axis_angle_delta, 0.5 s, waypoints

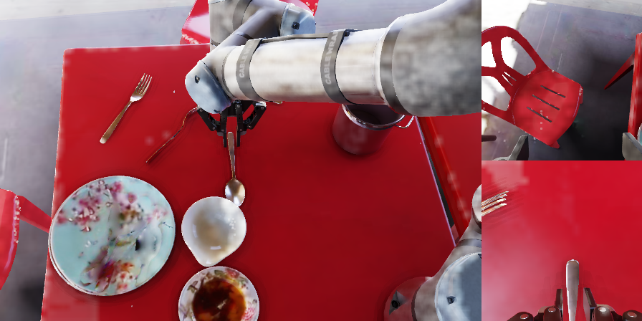R 452 -190 25, -40 12 -91, -29 -96 0, 23. L 373 439 430, 47 -1 -88, 0 -100 1, 88. Camera 1 -5 875, 42 -19 -89, -35 -93 4

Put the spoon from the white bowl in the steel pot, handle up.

right position: -0.1 0.1 -1.3; rotation: -0.11 0.96 0.27 0.2; gripper: 2.3
